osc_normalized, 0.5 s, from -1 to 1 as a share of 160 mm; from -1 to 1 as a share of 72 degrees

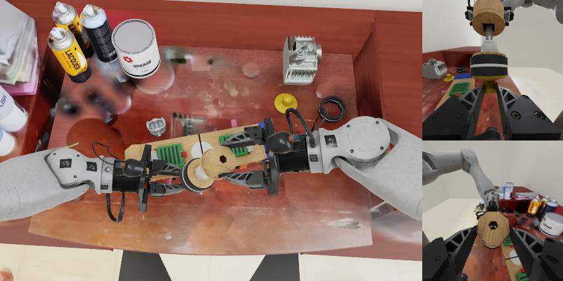R 347 -17 271, -5 95 -31, 100 5 0, 56. L 341 51 147, 5 -98 -21, -100 -6 1, 22. Camera 103 -12 972, 38 2 -93, 6 -100 0

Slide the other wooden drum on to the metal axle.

[0.000, 0.007, -0.021, 0.000, 0.000, 0.000, 0.64, 0.000, 0.000, 0.000, 0.000, 0.000, 0.000, 1.00]
